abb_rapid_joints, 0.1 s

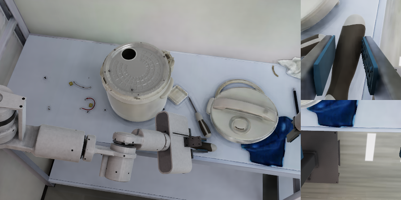R joints -48 58 79 -101 47 131 20, 417 -412 211, 3 2 -100, 3 -100 -2, 94. L joints 18 109 -163 61 126 33 -20, 418 -159 55, 30 -64 -71, -95 -21 -21, 25. Camera 65 -57 983, 46 7 -88, 16 -99 0
T_ROB_R: MoveAbsJ [-48.3,57.7,78.5,-100.8,46.6,130.9,20.3], vmax, fine, tool0;
T_ROB_R: g_MoveTo 94.0;
T_ROB_L: MoveAbsJ [17.6,109.4,-163.3,61.5,126.3,32.5,-19.9], vmax, fine, tool0;
T_ROB_L: g_MoveTo 25.0;

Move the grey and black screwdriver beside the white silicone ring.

T_ROB_R: MoveAbsJ [-48.0,57.9,78.4,-100.7,46.5,131.1,20.4], vmax, fine, tool0;
T_ROB_L: MoveAbsJ [18.0,109.4,-162.8,60.8,125.8,31.4,-19.3], vmax, fine, tool0;
T_ROB_L: g_MoveTo 15.1;
